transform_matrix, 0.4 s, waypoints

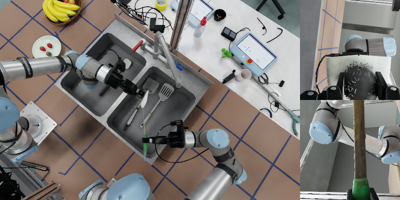R 430 -249 293, -62 76 19, -14 12 -98, 22. L 578 -100 292, 20 -97 -15, 14 -13 98, 40. Camera 492 -229 976, 13 12 -98, 64 -77 -1
right matrix: 0.771 -0.145 -0.620 0.430 0.636 0.124 0.762 -0.249 -0.033 -0.982 0.188 0.293; gripper: 0.022
left matrix: 0.970 0.142 0.195 0.578 0.213 -0.126 -0.969 -0.100 -0.113 0.982 -0.152 0.292; gripper: 0.040

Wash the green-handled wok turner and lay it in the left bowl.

right matrix: 0.771 -0.145 -0.620 0.430 0.636 0.124 0.762 -0.249 -0.034 -0.982 0.188 0.293; gripper: 0.000
left matrix: 0.972 0.142 0.186 0.578 0.204 -0.125 -0.971 -0.101 -0.115 0.982 -0.151 0.291; gripper: 0.000
